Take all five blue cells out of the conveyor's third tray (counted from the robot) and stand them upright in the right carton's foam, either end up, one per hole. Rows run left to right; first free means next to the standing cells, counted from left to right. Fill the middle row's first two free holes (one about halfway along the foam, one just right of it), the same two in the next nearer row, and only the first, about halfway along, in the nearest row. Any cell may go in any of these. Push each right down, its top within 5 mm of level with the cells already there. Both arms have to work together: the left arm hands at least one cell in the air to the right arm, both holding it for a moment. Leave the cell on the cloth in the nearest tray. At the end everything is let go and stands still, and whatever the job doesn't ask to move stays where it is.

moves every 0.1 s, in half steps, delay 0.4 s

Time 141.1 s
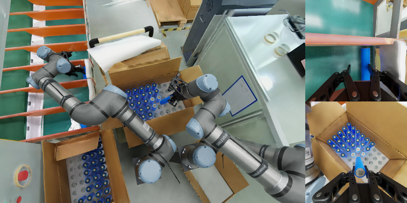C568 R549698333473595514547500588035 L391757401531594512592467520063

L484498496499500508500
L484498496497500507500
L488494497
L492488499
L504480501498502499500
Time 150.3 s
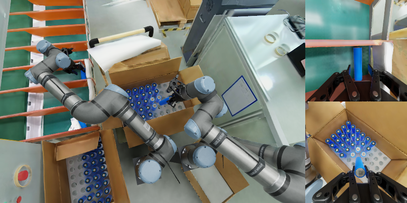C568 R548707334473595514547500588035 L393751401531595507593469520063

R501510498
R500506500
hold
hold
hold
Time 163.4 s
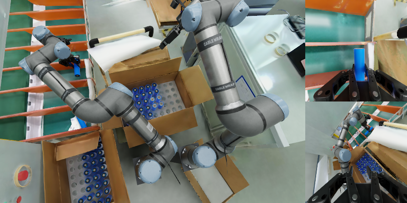C568 R525630373438571466523558578050 L393731401519598504596480521035

R501496503
hold
hold
L504492501502500501490
L515470506506504502490
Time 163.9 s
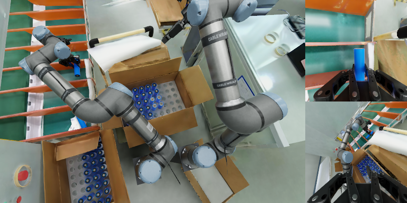C568 R526626374435568467522559578050 L393731401519598504596481521035

L532438513514508503490
L556400522521514506490
L581360528529520509490
L611324529536526512490
L641294524542532514490
L618334517534528511490
L642320507540532514490
L666310495543536515490
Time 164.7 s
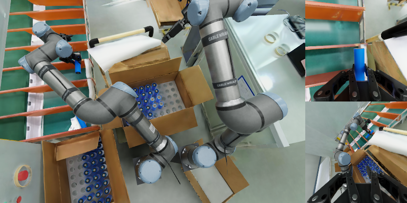C568 R526626375435568467522559578050 L400718404517598512597482513035

L639348493536530512490
L669330481541536516490
L697322465546540519490
L663358468537532515490
L694348450544538520490
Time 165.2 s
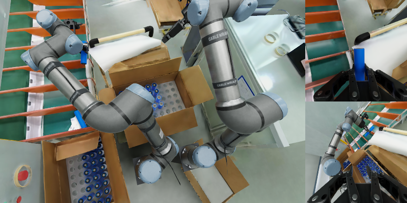C568 R526626375435568467522559578050 L421690405513595530599488494035

L717350432548542521490
L676384441538534517490
L700384425543538522490
L714394411545540522490
L672420426536532519490
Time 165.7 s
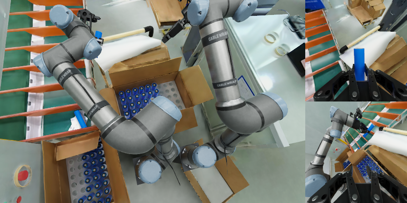C568 R526626375435568467522559578050 L447666400512587547597501474035

L688424411539534522490
L692436402539536522490
L698444394540538523490
L695454390540538523490
L674468397537534521490
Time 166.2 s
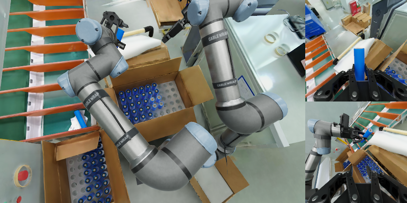C568 R526626375435568467522559578050 L476650389514577563589518458035

L644480413531528519490
L606488435523520513490
L568494458515514510490
L540498475509508506490
L522500487505504504490
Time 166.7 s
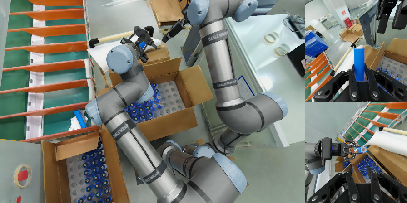C568 R526626375435568467522559578050 L504642374518565574577537449035

L511500494
L505500498
hold
hold
hold
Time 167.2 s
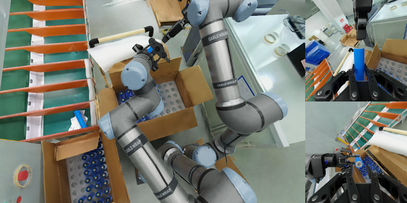C568 R526626375435568467522559578050 L512641368520561577573544447035

R483512493497500501500
R454540480497498503500
R441552470496498505500
R449544471498498506500
R463532479
R479516487
R490506492
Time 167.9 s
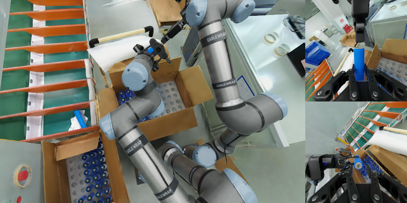C568 R524629374435568466521560577050 L512641368519561577572544447035

R495500496
R497498497
R499498497
hold
hold
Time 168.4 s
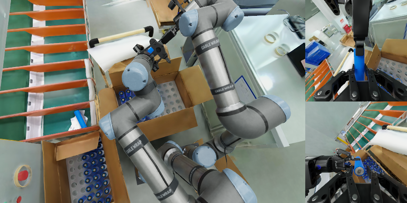C568 R519633371434566465520560577050 L512641368519561577572544447035

hold
R498496499
R498496499
hold
R498498499500500500460
R500498500500500500460
R500498500500500500460
hold
R500498500500500500464
R500498500500500500465
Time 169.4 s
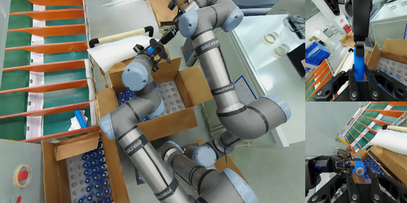C568 R519633371434566465520561577050 L512641368519561577572544447035

R500498500500500500465
R500498500500500500465
hold
hold
hold
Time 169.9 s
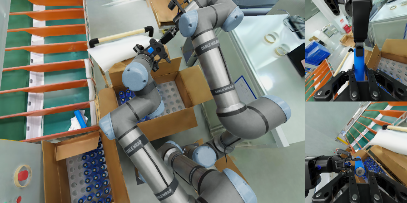C568 R519633371434566465520560577036 L512641368520560577572544447035

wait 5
L500502500498500499515
L498500499498500499515
L497494490498500499515
L495486481500500500515
L492478471500500500512
L492470467
L491468464
L490468461
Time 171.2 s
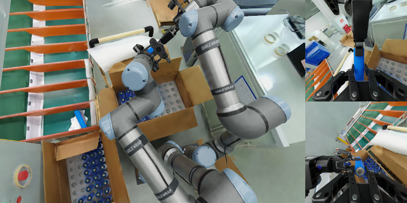C568 R519632371433566465520561577036 L512641368520561577573543447051

L490468461
L492472467
L491468479
L488464491500498500500
L487458501
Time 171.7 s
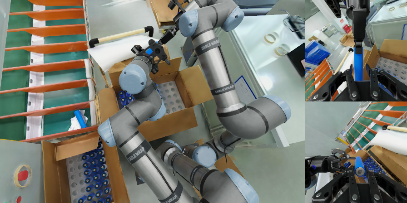C568 R519633371434566465520560577036 L511637363520561577573543447051

L486456509500496500500
L484456513500494500500
L483456515500494500500
L483456515500494500500
L485454516
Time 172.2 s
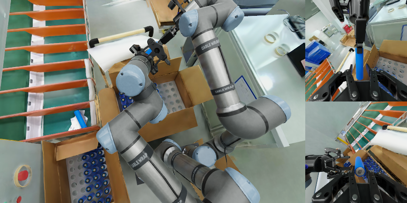C568 R519633371434566465520560577036 L510632361520561577573544447051

L485454516500494500500
L485456516
L489466511
L493478508
L496486505
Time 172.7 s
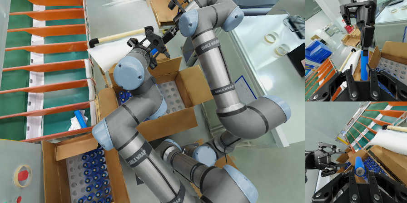C568 R519633371434566465520560577036 L507625363517561577574544449051

L497492501
L500496500
hold
R500504496
R500514485498504495490
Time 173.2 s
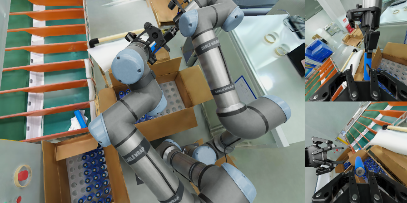C568 R519633371434566465520561577036 L506622364516561578575543450051

R499528470494508487490
R504544448491512479490
R507562428488516470490
R512582410487522462490
R520602396487528456490
R529620384489534452490
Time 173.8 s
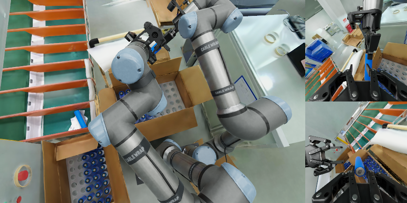C568 R519635369435568465523561576036 L506621364516561578575543450051

R538636377490540451490
R549648373492546449490
R559658375494550450490
R566664378498552452490
R573666387501554455490
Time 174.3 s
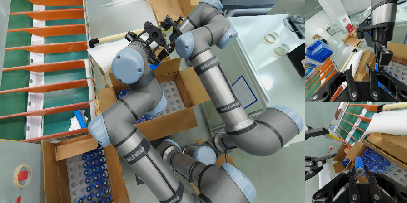C568 R521650354446578468546559567036 L506621364516561578575544450051

R576664397503554460490
R575656409505552465490
R572642423506548470490
R566626438507542477490
R555602453507534483490
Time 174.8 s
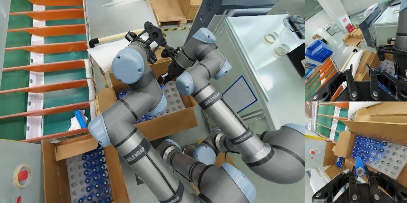C568 R530674335461589478574545549036 L506621364516561578575544450051

R541576467505526487490
R527548481505516493490
R515528489501510496490
R509514495
R503506497
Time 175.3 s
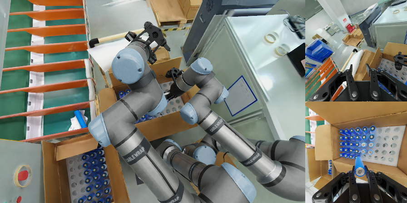C568 R540693325469594488589533532036 L506621364516561578575544450051

hold
hold
hold
hold
R499522502
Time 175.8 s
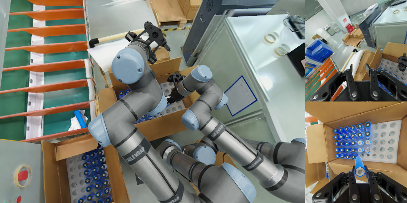C568 R542697324470595490591531528036 L506621364516561578575544450051

R498576506
R500628504
R504642501
R504614500
R505576498
R504542500
R503522499
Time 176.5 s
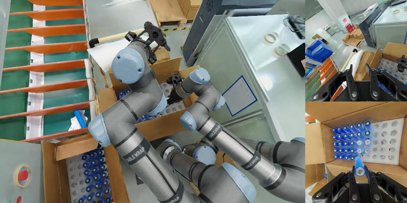C568 R541706324470595490591531528036 L506621364516561578575544450051

R502512501
R502506501
R502504501
hold
hold
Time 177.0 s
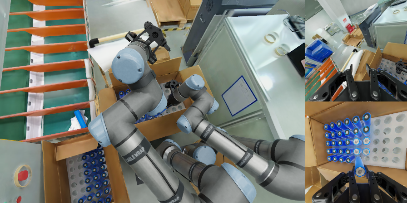C568 R542715324470595490591531528036 L506621364516561578575544450051

R502510501
R500520500
R500522500
R500522500
R502516501
R504512501
R504508501501500498490
R504504501501500496490
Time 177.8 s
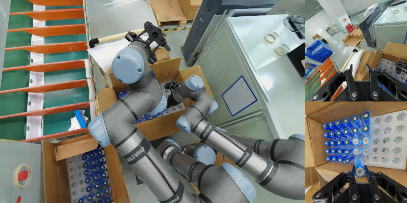C568 R542717324470595490591531528036 L506621364516561578575544450051

R496504500504500491490
R488504497504500484490
R483502495506500481490
R479502494506500479490
R477502493506500479490
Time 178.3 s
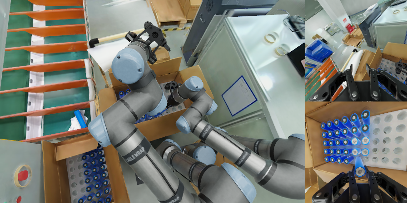C568 R542719324471595491591531528036 L506621364516561578575544450051

R479500494506500479490
R481502494506500481490
R481502494505500483490
R483502495506500485490
R484502496505500487490
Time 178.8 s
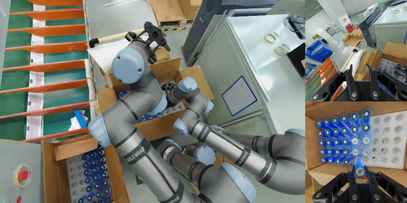C568 R540719323481598493593520529036 L506621364516561578575544450051

R484502496505500487490
R486502497504500489490
R488502497504500491490
R490502498503500493490
R490502498503500493490
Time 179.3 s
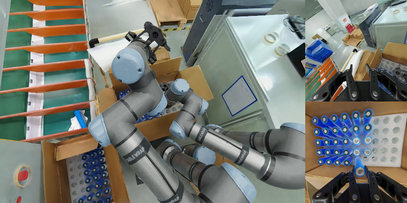C568 R537720322489599496595512530036 L506621364516561578575544450051

R492502499500500494490
R492504499500500494490
R492504499500500494490
R493504497502500494490
R493504497502500494490
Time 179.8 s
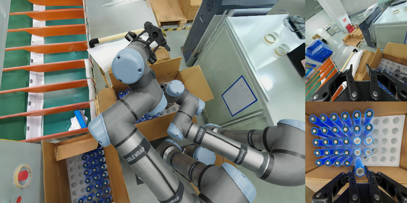C568 R536721322494600498595507530036 L506621364516561578575544450051

R493504497
R492504499502500494490
R492504499
R492502499502500494490
R494502500
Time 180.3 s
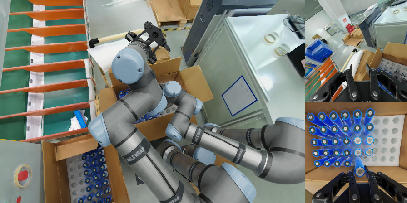C568 R535722322497600498595504530036 L506621364516561578575544450051

R494500500
R496500499
hold
hold
hold
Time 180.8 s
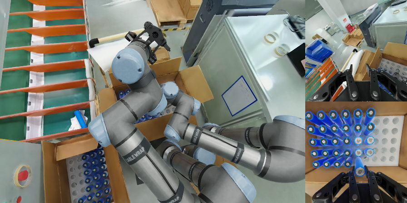C568 R534722321499600499595501530036 L506621364516561578575544450051

hold
R497522501
R497566501
R497588501
R500580500
R501558498
R503534499
R503518499
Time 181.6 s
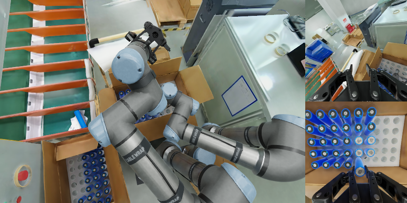C568 R534726321499600500595501530036 L506621364516561578575544450051

R503508499
R502504501
hold
R500502500500500500514
R500502500500500500510
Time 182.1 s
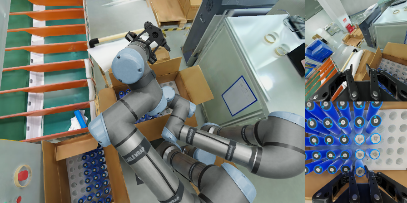C568 R534733321499600500595501530036 L506621364516561578575544450051

R500488500500500500510
R500476500500500500510
R502466501501500498507
R500456500
R502452501
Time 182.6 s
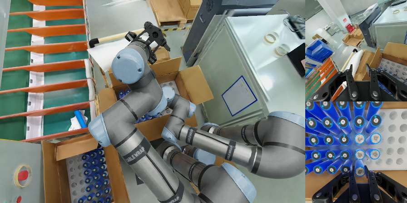C568 R534733321499600500595501530038 L506621364516561578575544450051

R502458501
R502456501
R500456500
R500452500
R500450500
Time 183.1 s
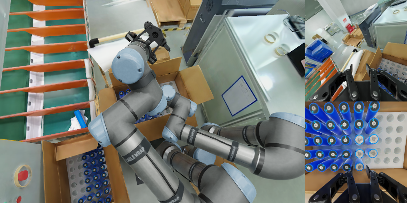C568 R534728321500600500595500530046 L506621364516561578575544450051

R500450500
R502456501
R502468501
R502480501
R501488503
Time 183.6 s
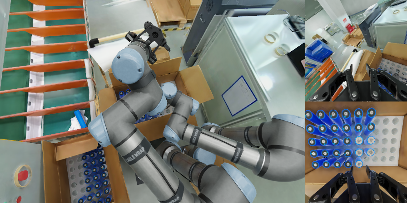C568 R534721321500600500595500530046 L506621364516561578575544450051

R501494503
hold
hold
hold
hold
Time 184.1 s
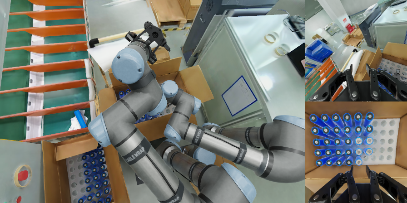C568 R534717321500600500595500530046 L506621364516561578575544450051

hold
hold
hold
hold
hold
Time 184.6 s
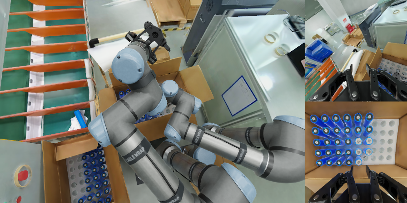C568 R534717321500600500595500530046 L506621364516561578575544450051

hold
hold
hold
hold
hold
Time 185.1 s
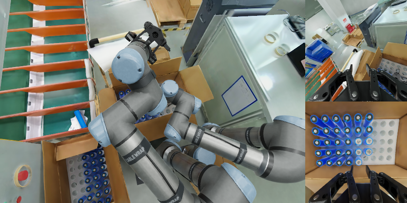C568 R534717321500600500595500530046 L506621364516561578575544450051

done
